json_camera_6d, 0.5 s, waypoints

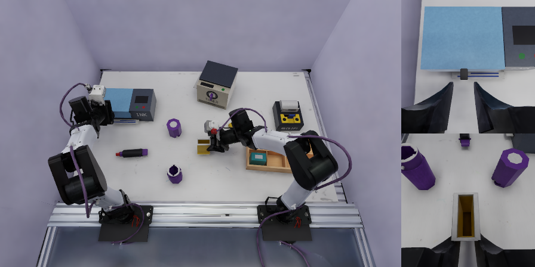R 34 52 981, -87 22 44, -1 -90 44, 24. L -396 -82 1004, 1 -45 89, 100 2 -1, 35. Camera 957, -1 -47 -88
{"right": {"position": [0.034, 0.052, 0.981], "rotation": [-0.492, -0.381, -0.783, -0.008, -0.897, 0.442], "gripper": 0.024}, "left": {"position": [-0.396, -0.082, 1.004], "rotation": [0.014, -0.893, -0.451, 1.000, 0.019, -0.007], "gripper": 0.035}}

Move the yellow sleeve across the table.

{"right": {"position": [0.038, 0.067, 0.996], "rotation": [-0.518, -0.380, -0.766, 0.004, -0.897, 0.442], "gripper": 0.051}, "left": {"position": [-0.396, -0.082, 1.004], "rotation": [0.014, -0.892, -0.451, 1.000, 0.019, -0.007], "gripper": 0.036}}
